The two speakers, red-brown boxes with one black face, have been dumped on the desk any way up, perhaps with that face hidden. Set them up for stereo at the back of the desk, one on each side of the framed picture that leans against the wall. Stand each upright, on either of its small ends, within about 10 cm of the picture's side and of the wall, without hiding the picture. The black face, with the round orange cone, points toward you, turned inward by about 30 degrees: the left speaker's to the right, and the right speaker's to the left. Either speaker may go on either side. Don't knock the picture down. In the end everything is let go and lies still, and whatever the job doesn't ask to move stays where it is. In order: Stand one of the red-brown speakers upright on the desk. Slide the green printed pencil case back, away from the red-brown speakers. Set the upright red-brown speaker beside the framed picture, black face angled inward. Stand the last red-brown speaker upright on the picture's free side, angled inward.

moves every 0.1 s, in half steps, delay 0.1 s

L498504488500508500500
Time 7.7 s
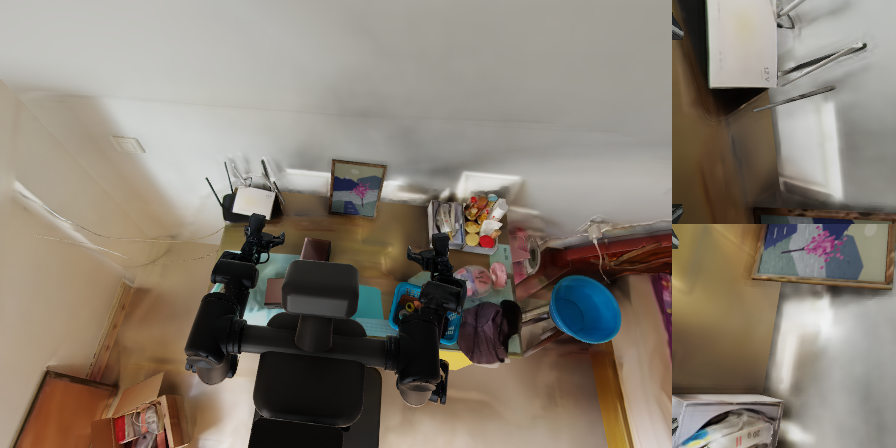C563 R587819396487557581599502514107e564785275 L445819412519557580597502475107e421786287

L498506474502516500500
L493512457502528502500
L490516443502534502500e408464459
L485518438502536502500e406458457
L485522436503538504500
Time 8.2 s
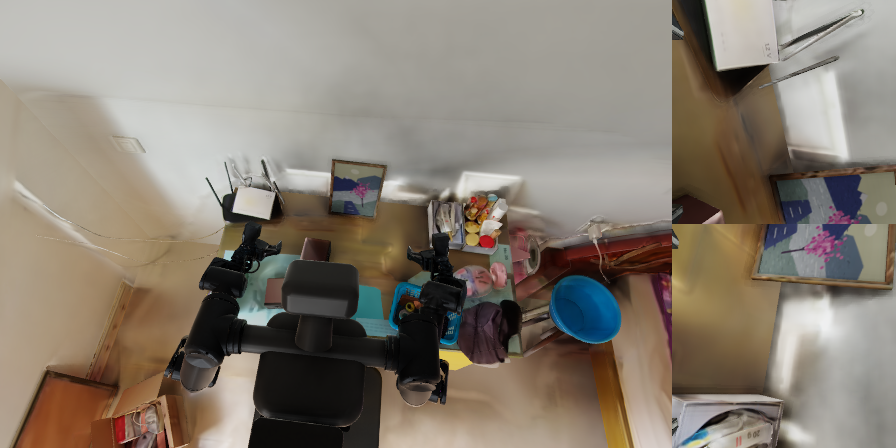C563 R587819396487557581599502514107e564785275 L445820404536554576589502455107e409782281

L487524435502538502500
L485524436502536502500
L483524436502536502500
L485524436502536502500
L485524436503536504500
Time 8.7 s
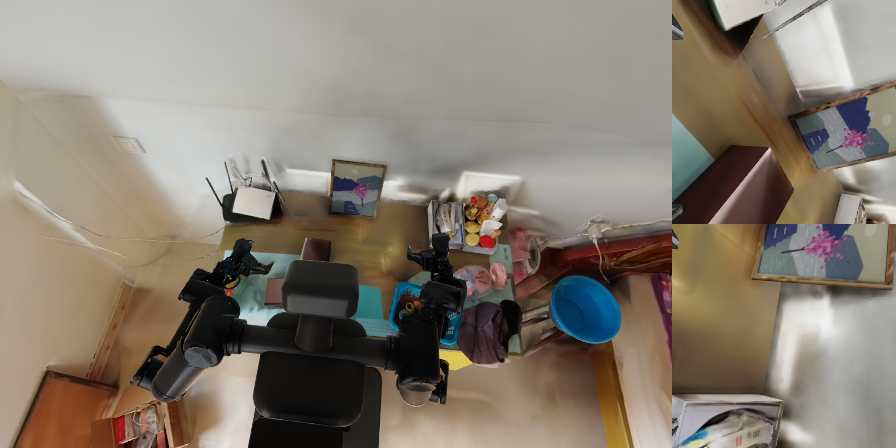C563 R587819396487557581599502514107e564785275 L444824389560551561569505428107e394772275

L485522438503536504500
L485522438500536502500
L486522440502536502500
L486524440502538502500
L487526437502538502500
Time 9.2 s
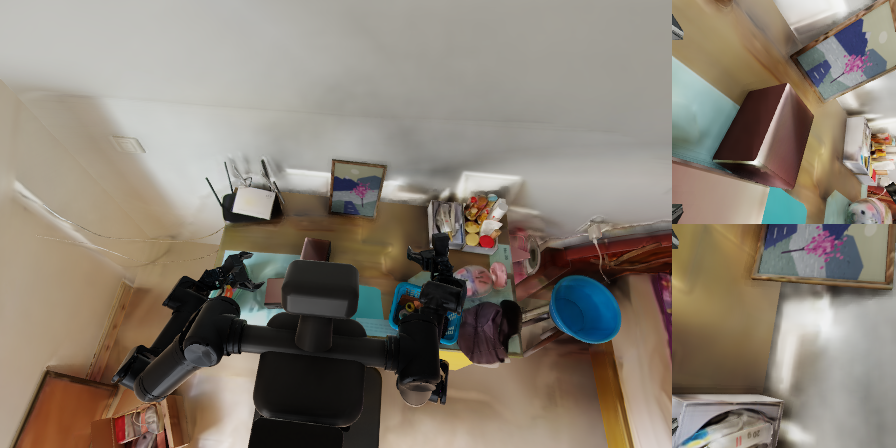C563 R587819396487557581599502514107e564785275 L441828373577550540541509409107e386765274

L489524445502534502500
L490520455502528502500
L492516465502522502500
L495510481500512500500
L495508485500510500500
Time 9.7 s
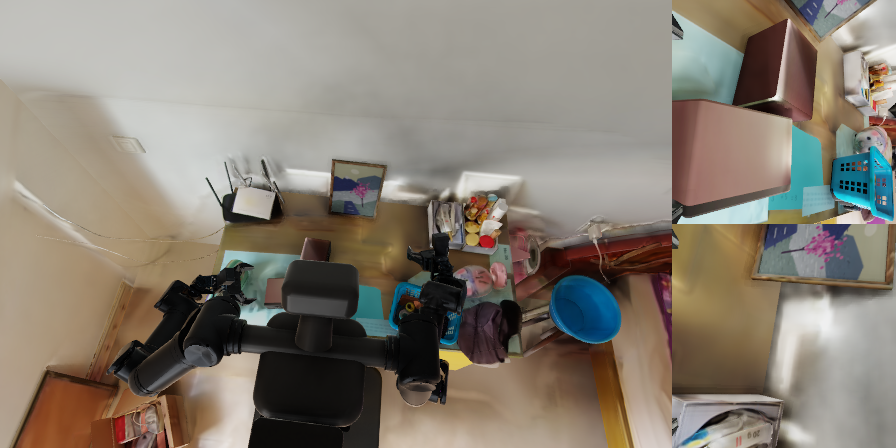C563 R587819396487557581599502514107e564785275 L439832361584550520516511402107e383763278

L497506484502512500500
L497506482502510500500
L497506484500510500500
L497506484500510502500
L496506489502508502500
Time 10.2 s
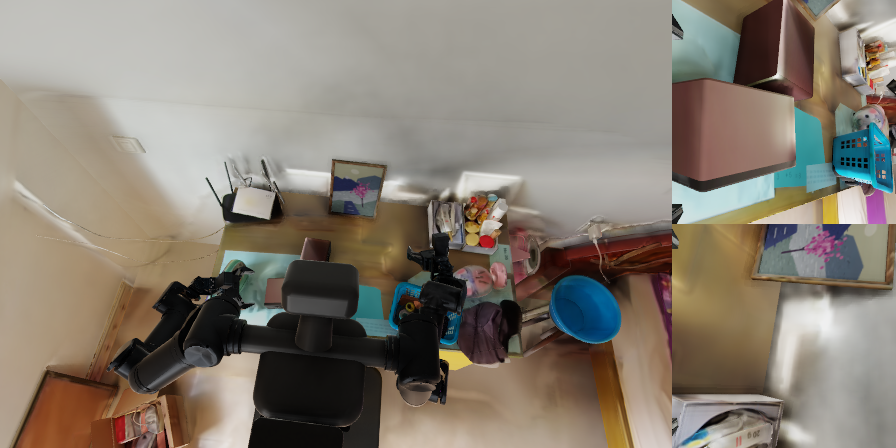C563 R587819396487557581599502514107e564785275 L439834357586549512507512401107e383764279

L498506486502508500500
L498506490500506500500
L499504496
hold
hold
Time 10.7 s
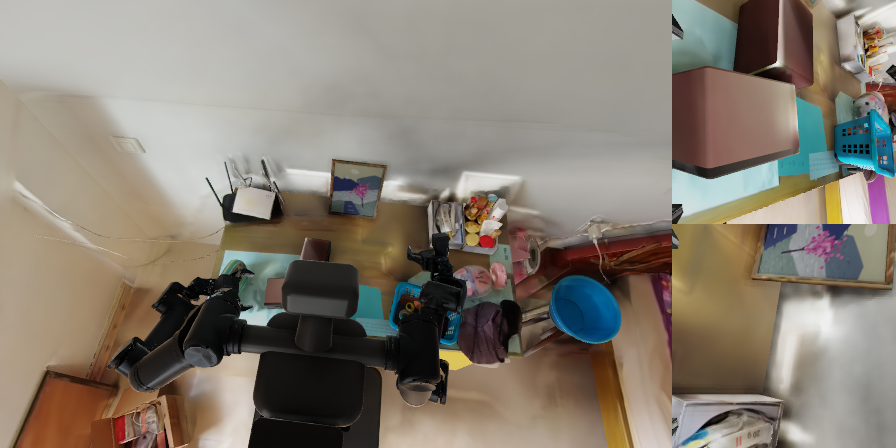C563 R587819396487557581599502514107e564785275 L438834355586550509503513401107e383764280

hold
L512506500
L524510500
L531510501
L522506500
L518508497
L517512495
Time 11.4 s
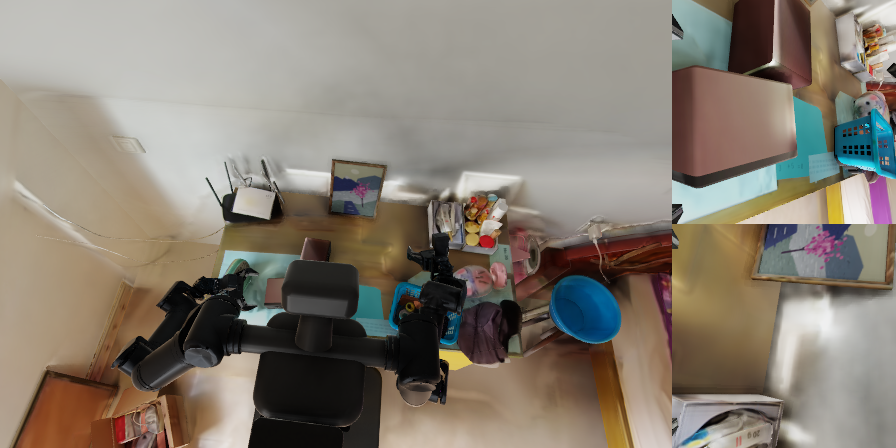C563 R587819396487557581599502514107e564785275 L442835356586550509502514401107e384765281

L519514495
L519516493
L519518491
L518520489
L514518487
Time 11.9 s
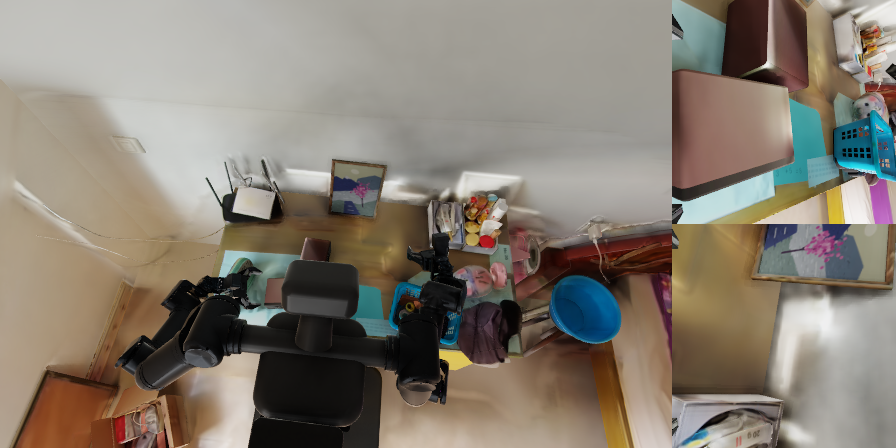C563 R587819396487557581599502514107e564785275 L445836358586549510502516401107e385767282

L509518484494498501500
L507516483494498501500
L507516483494500501500
L505518481494500501500
L505518481494500501500
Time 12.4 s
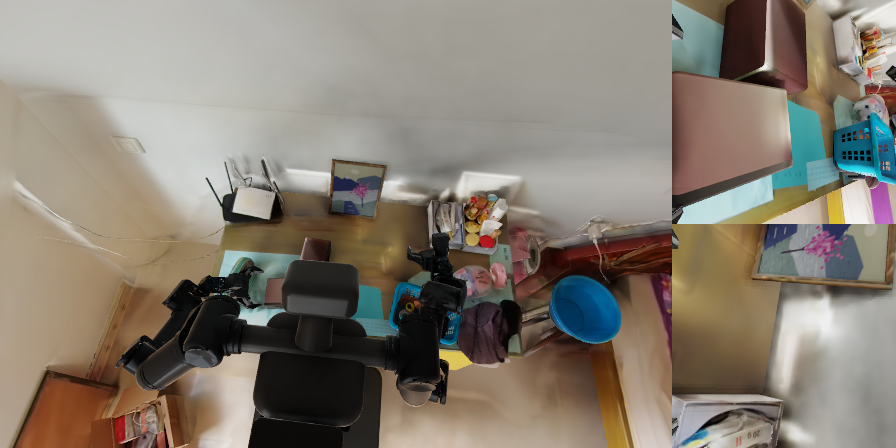C563 R587819396487557581599502514107e564785275 L446836358586549510503516401107e386767282

L505516483494500501500
L505516483494500499500
L505516481494500499500
L506522477492500501500
L507528470492498501500
L516532473492498501500
L522534472492500499500
L524536474492500499500
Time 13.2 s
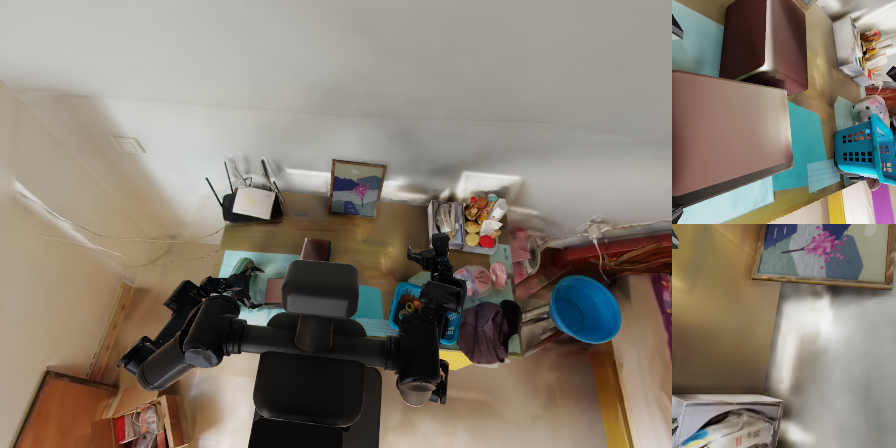C563 R587819396487557581599502514107e564785275 L447836358586549511503517402107e386768281

L500500500500500500500
L500500500
L499498494
L503496491
L501498492
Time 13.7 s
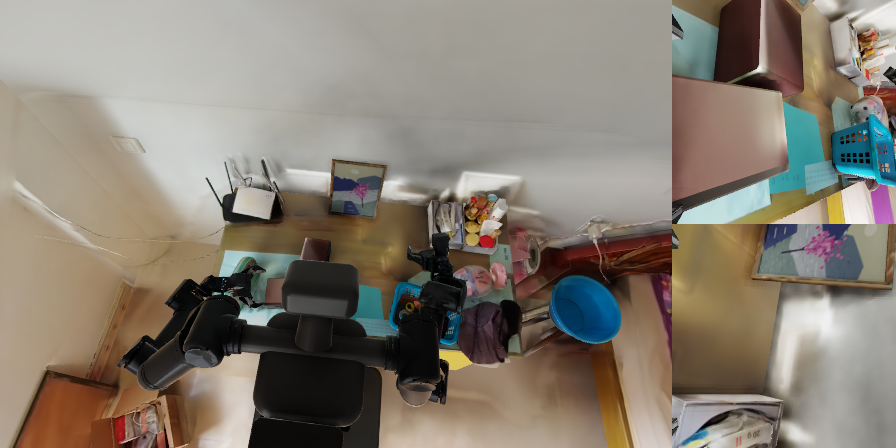C563 R587819396487557581599502514107e564785275 L448836359586549511503517402107e386768281

hold
hold
hold
L503480520500484500500
L505464542500468500500
L508456549500464502500
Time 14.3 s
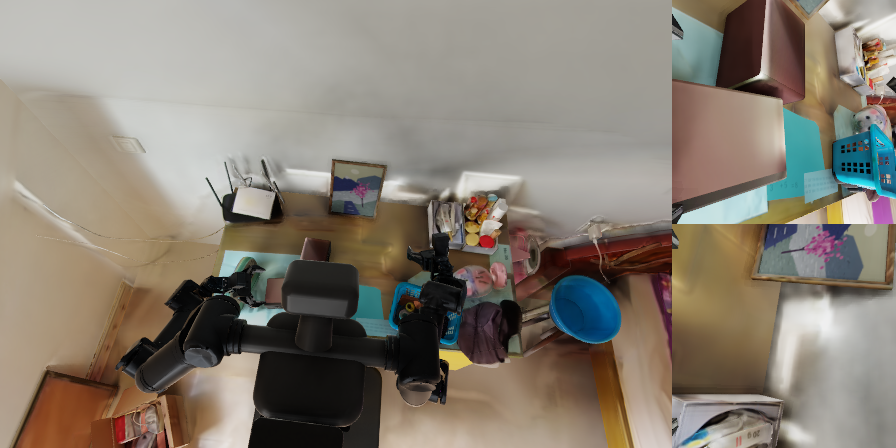C563 R587819396487557581599502514107e564785275 L448834361585550518511516402107e386767279

L508462549499464504500
L513466553497464505500
L515472554497464505500
L524476559497466505500
L531478562495466505500
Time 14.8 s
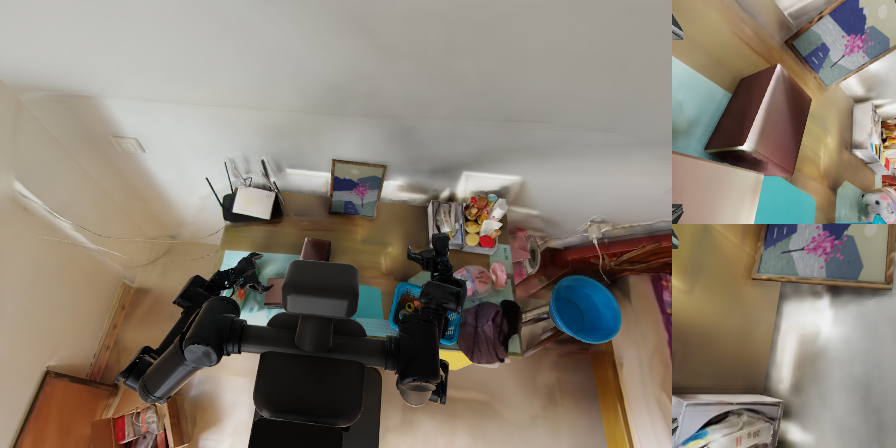C563 R587819396487557581599502514107e564785275 L450827375572555543542514410107e389768273

L538478556495466505500
L541480550494466503500
L545482537492468503500
L548482530492468503500
L553482524492468503500
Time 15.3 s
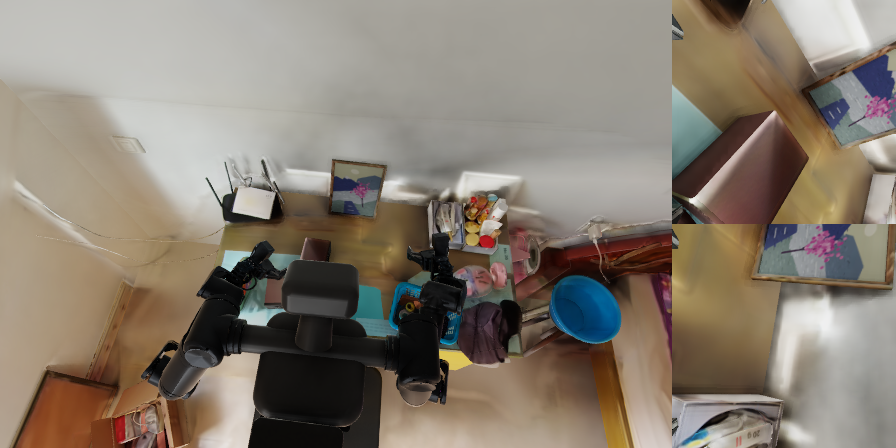C563 R587819396487557581599502514107e564785275 L457825386552563558568512427107e401777277

L556484517490470502500
L558486508490470502500
L557488502488470502500
L559492492486472500500
L557492490487472498500
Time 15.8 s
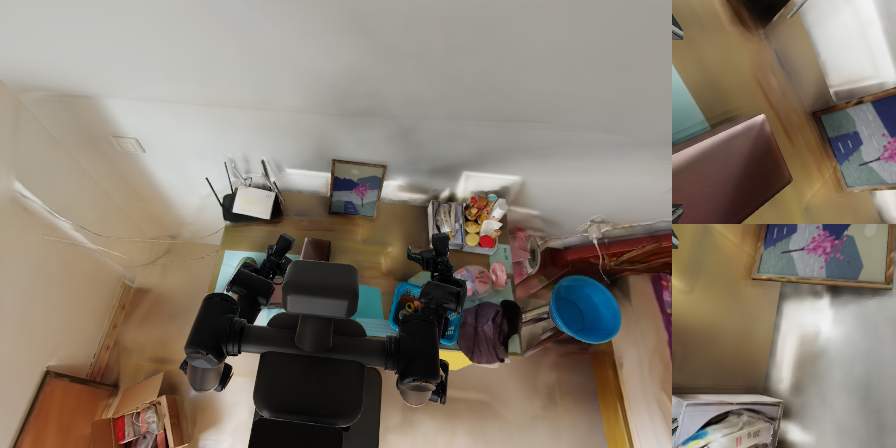C563 R587819396487557581599502514107e564785275 L468825387530572562585508449107e421785282

L555496487486474498500e586510518
L550498485484474499500e573506524
L540500487486476498500
L532502484487482498500
L512506490488484502500
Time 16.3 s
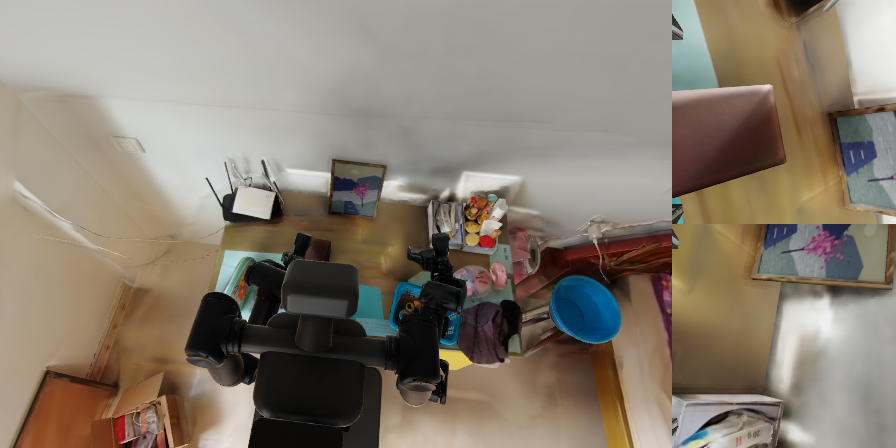C563 R587819396487557581599502514107e564785275 L480825382517580557595502468107e438788286

L509506492490488502500
L505506495494492499500
L507504493494494499500
L507506491494494499500
L507506495494492499500
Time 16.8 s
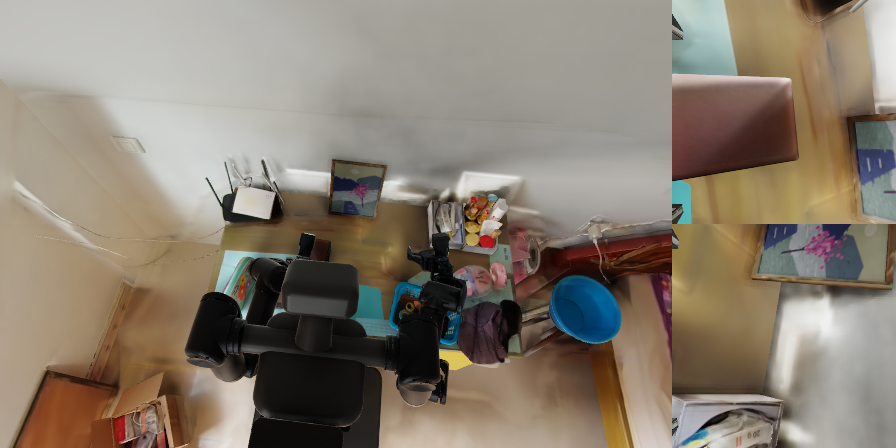C563 R587819396487557581599502514107e564785275 L483826379512585552597501476107e438788290

L509506492494492499500
L506504497
hold
Le489500508
Le489500508
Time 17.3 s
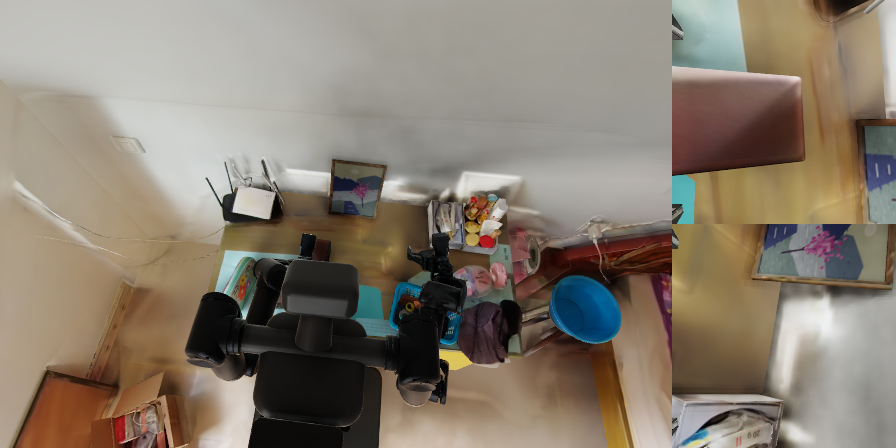C563 R587819396487557581599502514107e564785275 L484827378511586550598499480107e438788291

hold
hold
hold
hold
hold
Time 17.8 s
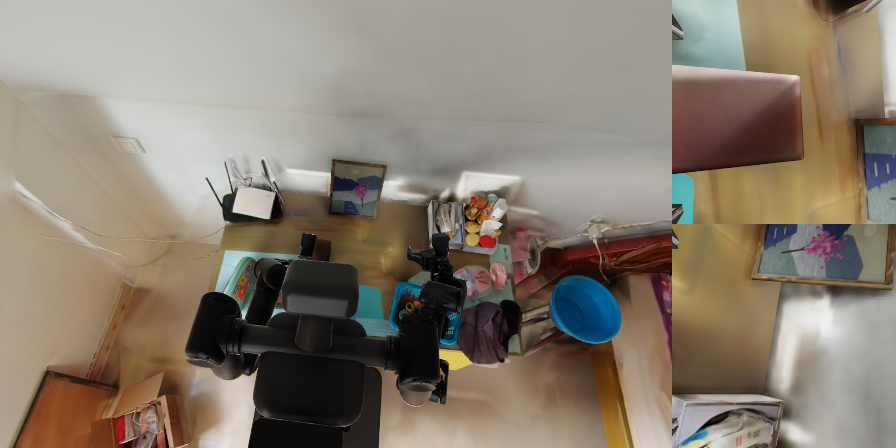C563 R587819396487557581599502514107e564785275 L484827378511586550598499480107e437788292

hold
hold
hold
L502508510
L504518522
L504526524
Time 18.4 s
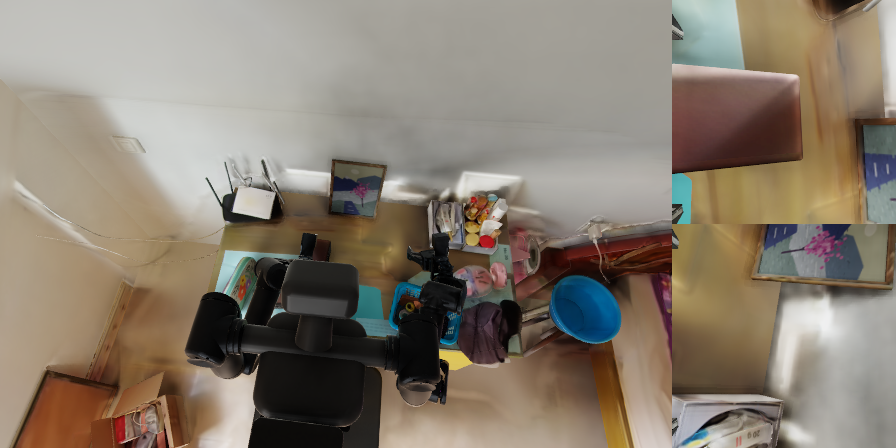C563 R587819396487557581599502514107e564785275 L484828379511586550598499480107e436788293

L503528520e465498534
L502526514e459496533
L498526514
L502520512
L502518510
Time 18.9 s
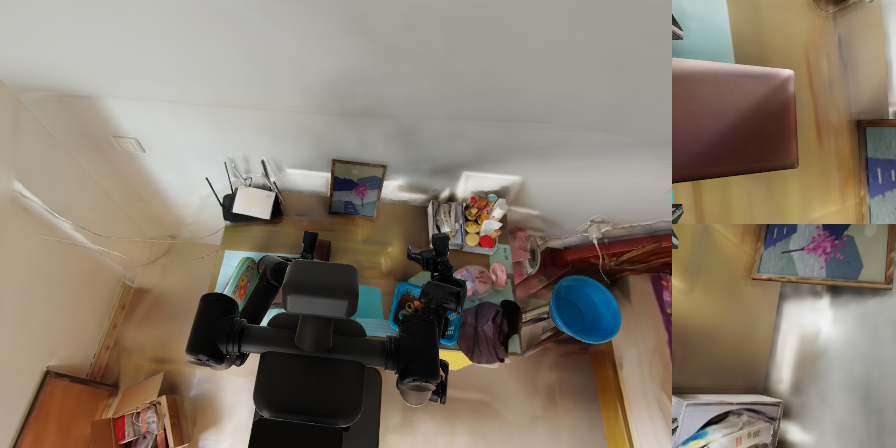C563 R587819396487557581599502514107e564785275 L485834384511586550598499480107e430787299

L502518510e470494529
L502520510e467492534
L498522513
L504520511
L502522512
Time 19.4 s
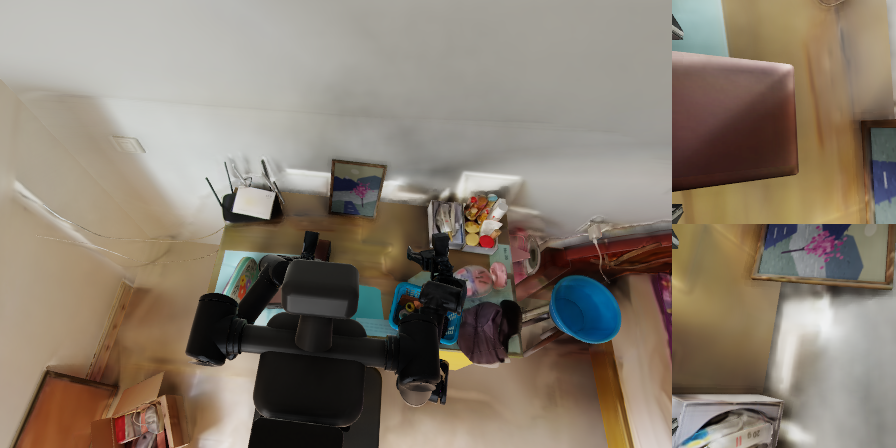C563 R587819396487557581599502514107e564785275 L486839386511586550598499480107e425786304

L502522512e486492527
L502518510e482492527
L500514510
L501506504498500502466
L500502502498500502466
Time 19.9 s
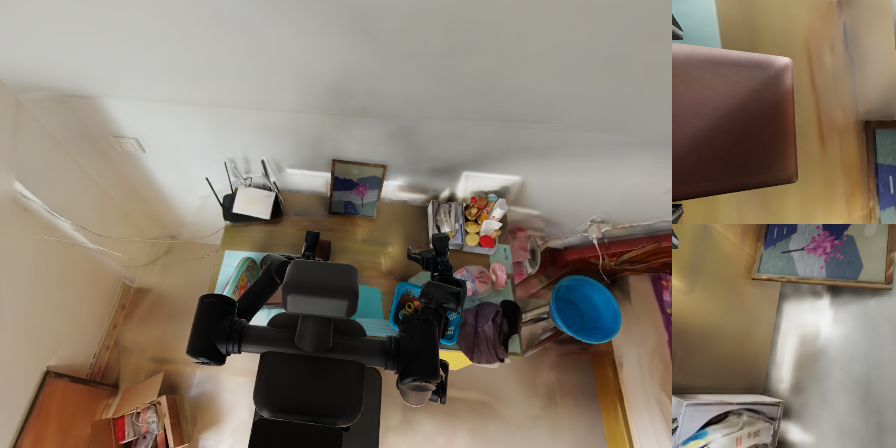C563 R587819396487557581599502514107e564785275 L486843389510586550598500480104e423785308

L502498500500500500472
L500498502500500500475
L500498502500500500475
L500498502502500500475
L504476524
L506454546
L508442558e505486556
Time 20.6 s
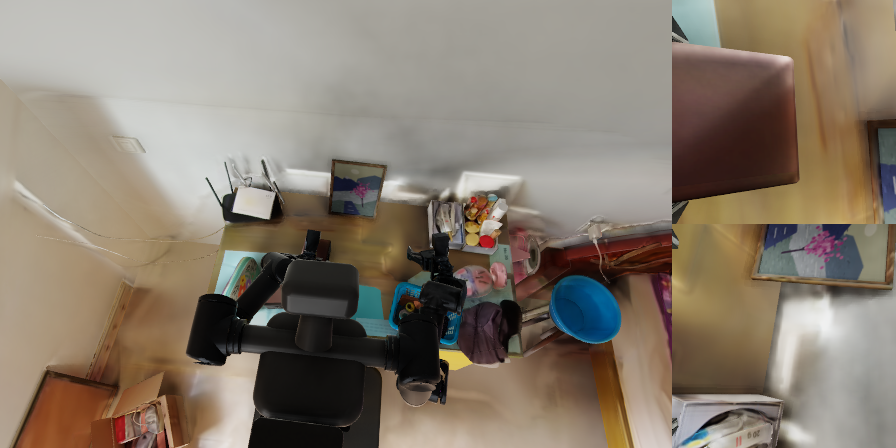C563 R587819396487557581599502514107e564785275 L486842390509587548598501480098e424785310

L507446554e499484555
L503470532
L502486514
L502496502
L502496502
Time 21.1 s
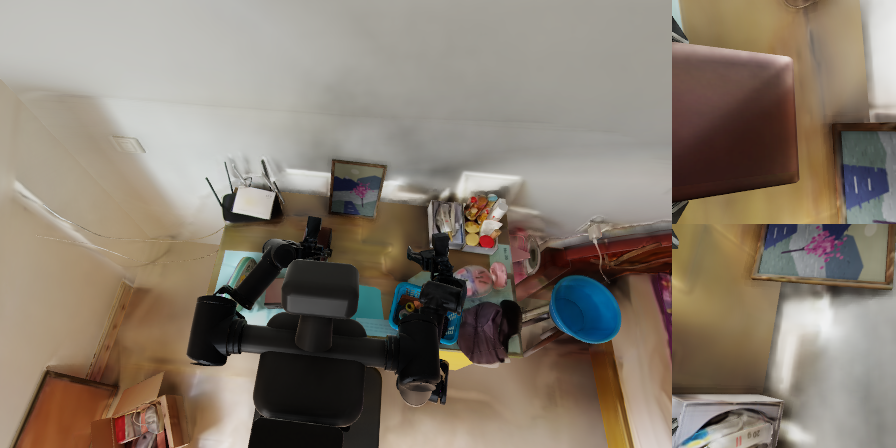C563 R587819396487557581599502514107e564785275 L487835398509586549598501480098e425783318

L502496502
L502496502
L502496502
L502496502
L502500524500496500490
L503506544500490500490
L503514552500490500490
L503518542500492500490e506486535
L501518532500494500490e499486533
L500516526500496502490
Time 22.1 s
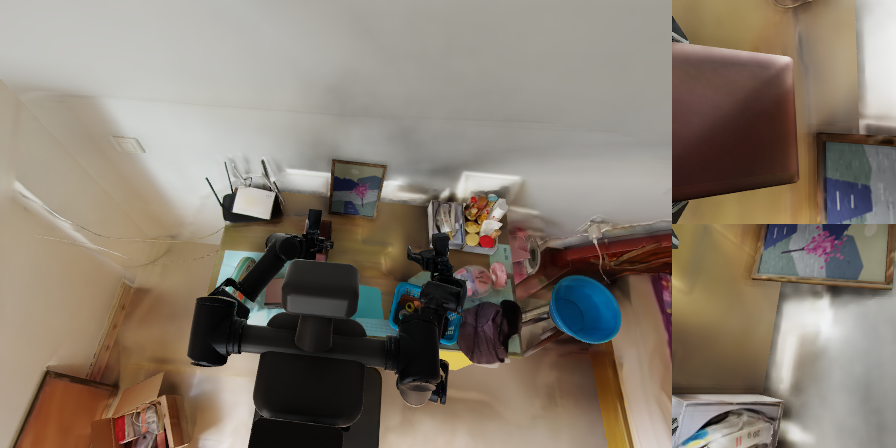C563 R587819396487557581599502514107e564785275 L488837407507586550599500487098e428781324

L498514523500496502490
L501510518500496500490
L502508514e495490519
L501512508e489490516
L497514505
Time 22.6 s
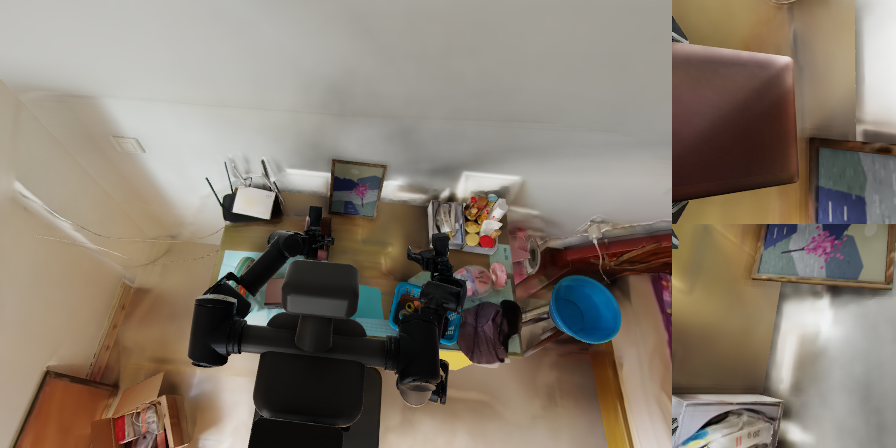C563 R587819396487557581599502514107e564785275 L489840411506587550599500489098e429779328

L496516503
L498512502
L498506502
Le493496505
Le493496505
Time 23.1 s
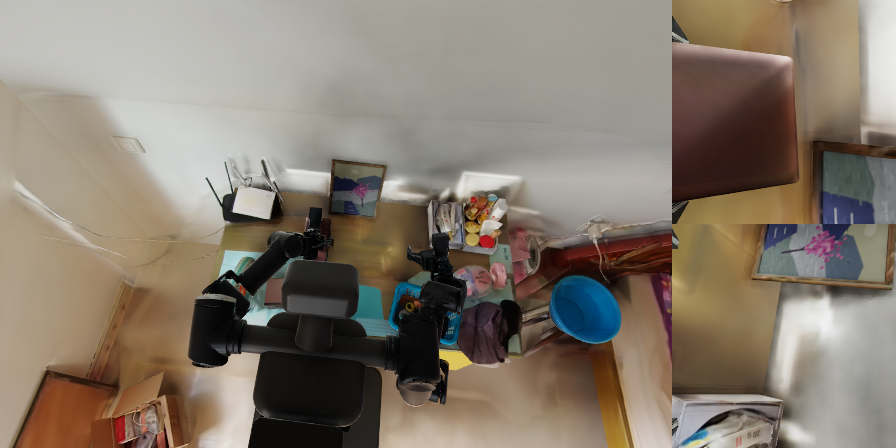C563 R587819396487557581599502514107e564785275 L488843411505587550599500489098e428778329

L496500501
L496502501
hold
hold
hold
hold
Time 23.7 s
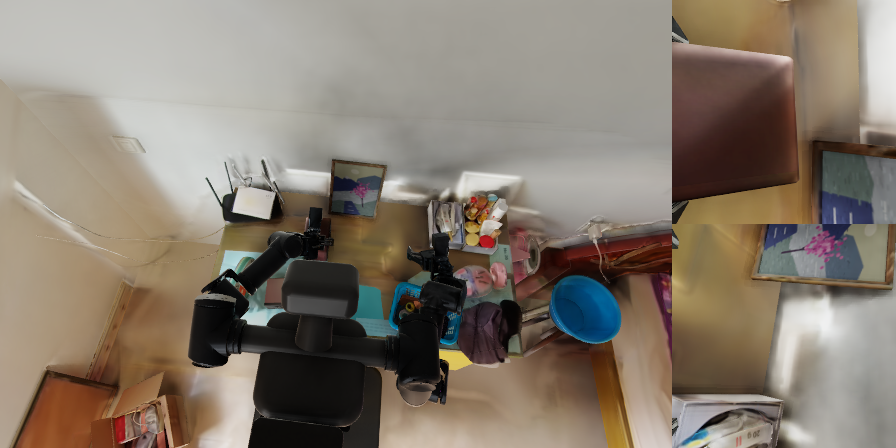C563 R587819396487557581599502514107e564785275 L488843411505586550599501489098e428778330

hold
hold
L500498502500498500514
L500498502500498500509
L500498500502500500508
L501504496
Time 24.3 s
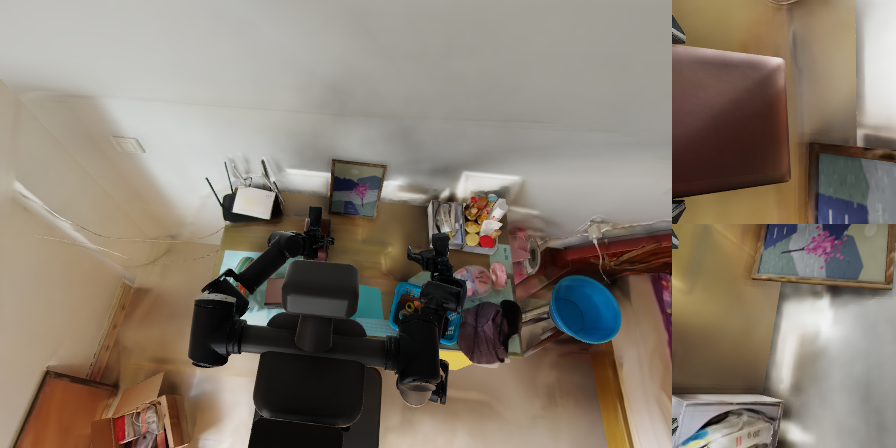C563 R587819396487557581599502514107e564785275 L488842412505586551600500490105e428778330

L499506494
L497504496
L497504496
L498484488
L496466478
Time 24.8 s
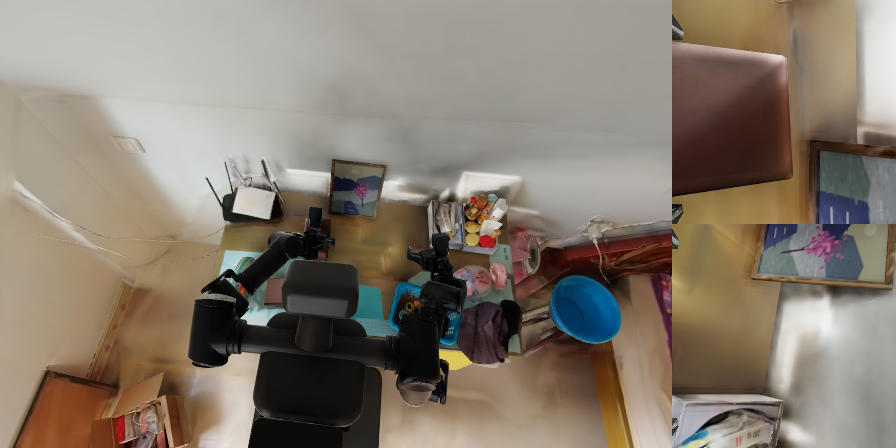C563 R587819396487557581599502514107e564785275 L488842411505586551599501490107e427778329

L498442464504500497500
L496430452508500499500
L498454450520502497500
L498482454530502495500e447512436
L497508448532502497500
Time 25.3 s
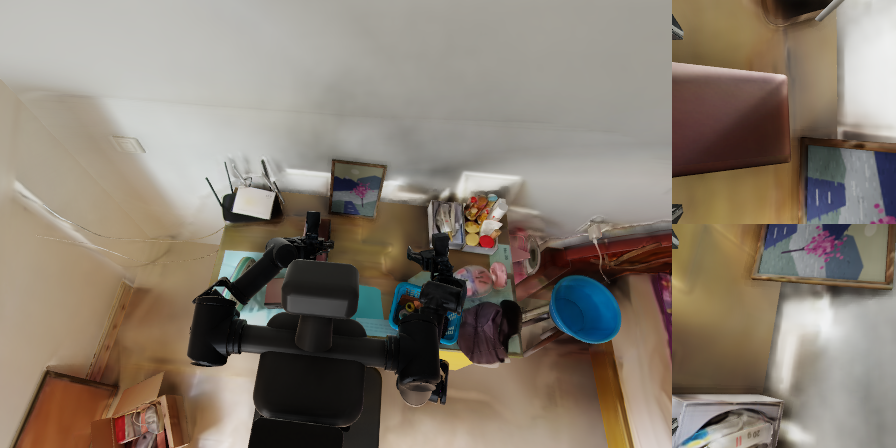C563 R587819396487557581599502514107e564785275 L487829403505580560600501491107e420781320

L501512449532502497500
L502518453528502497500
L501518459522502496500
L500514465516502497500
L500508478508502499500
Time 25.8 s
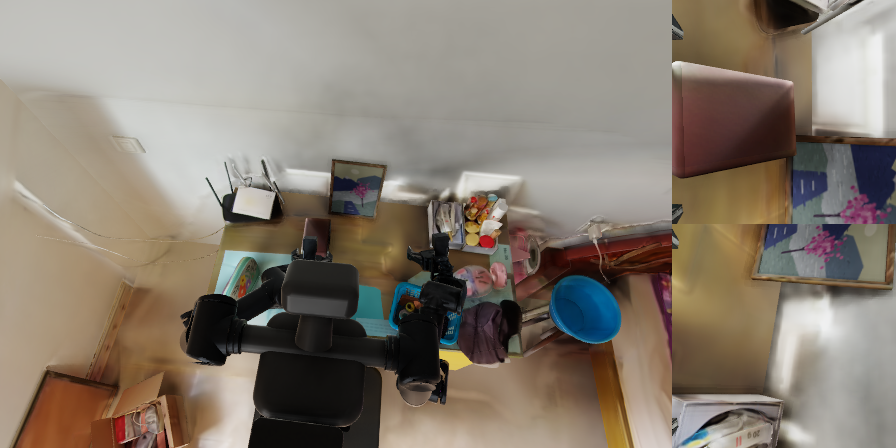C563 R587819396487557581599502514107e564785275 L486832394507562578600500491107e412782306

L501506484508502499500
L502502487512500498500
L501510482512500500500
L499510480512502500500
L499510482510502498500
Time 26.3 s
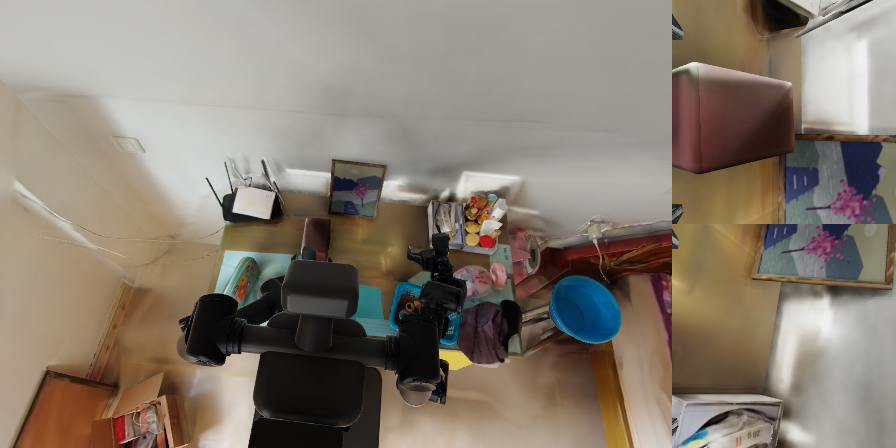C563 R587819396487557581599502514107e564785275 L486832391508553585600500490107e410783302

L498508486506500499500
L501506492
L501502496
hold
hold
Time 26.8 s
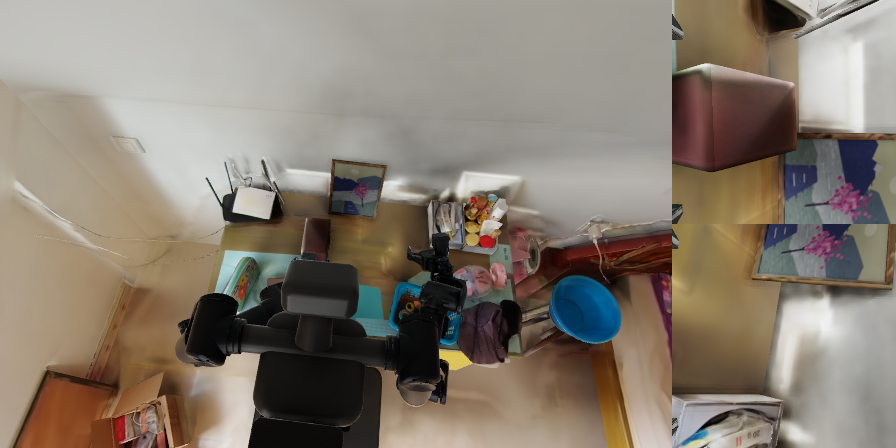C563 R587819396487557581599502514107e564785275 L486833389509550586599500490107e410783300

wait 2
L500504514
L501508528497500496500
L500512536
L500512536
L501514530
L501510528
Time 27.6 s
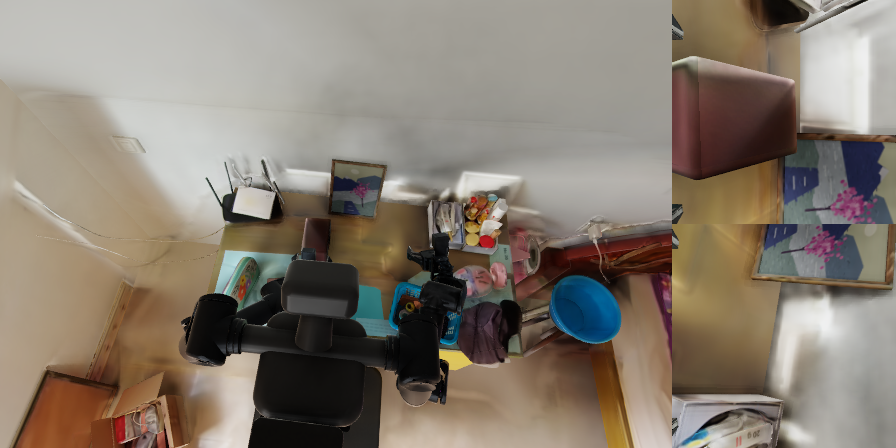C563 R587819396487557581599502514107e564785275 L486837394510551586599499490107e412783302

L502508524
L502508522
L502510522
L500510524
L500510524
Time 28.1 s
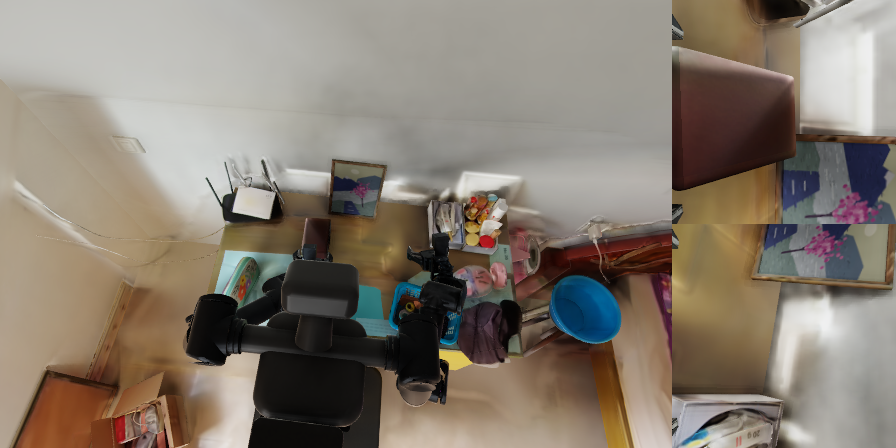C563 R587819396487557581599502514107e564785275 L487839399510551586599499490107e415784305

L500510526
L502510526
L502510526
L502508522
L499504516
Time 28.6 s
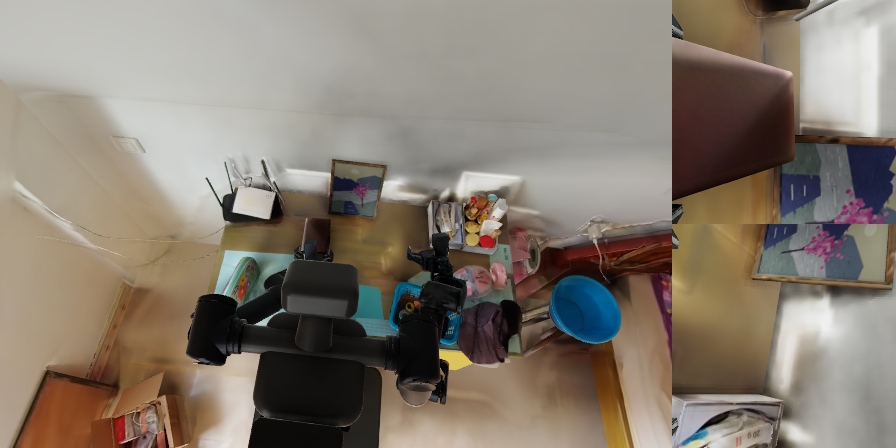C563 R587819396487557581599502514107e564785275 L488843404510551586599499490107e419784308

L500500510502498500466
L499498506502498500466
L501500504500500500472
L500500502500500500475
L500500502500500500475
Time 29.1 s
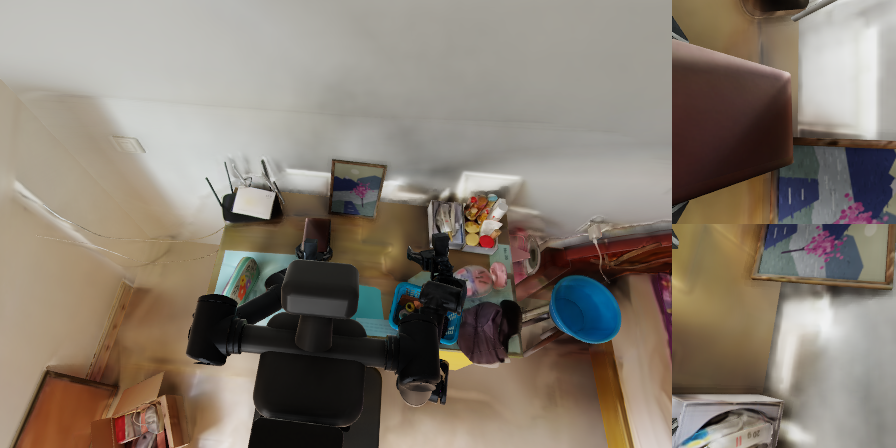C563 R587819396487557581599502514107e564785275 L487843406509550586600499491098e420784309

L500500502500500500475
L499486506486500500490
L500472510474502502490
L501458520472502503490
L500454526472500501490
L501456530472500501490
L501456532474500500490
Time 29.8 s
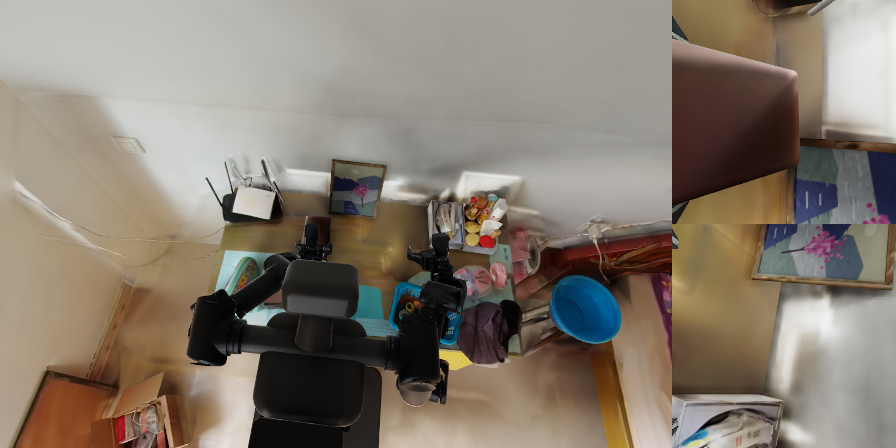C563 R587819396487557581599502514107e564785275 L487839407508571570599499490098e419782317

L502458534474500500490
L500458538474498500490
L501456542474498500490
L503456542474498500490
L502442536480498499490e520460568
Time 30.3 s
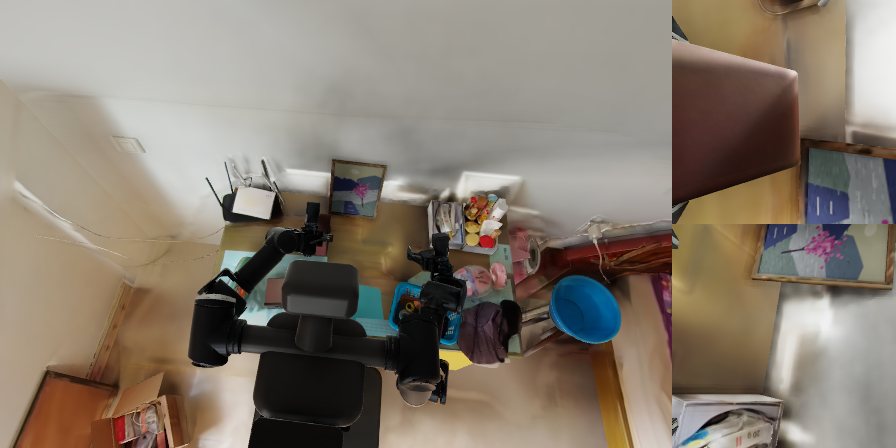C563 R587819396487557581599502514107e564785275 L487833411506588547599498490098e426777330

L501432528486500498490e508460558
L500452522
L499478516
L503492506
L503492504
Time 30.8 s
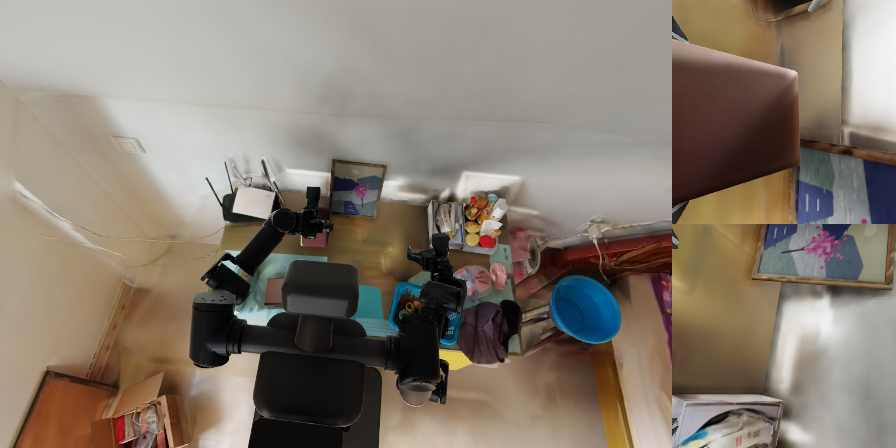C563 R587819396487557581599502514107e564785275 L487824415506592539600497490098e428771339

L503492504
L503494504
L503494504
L501496504
hold
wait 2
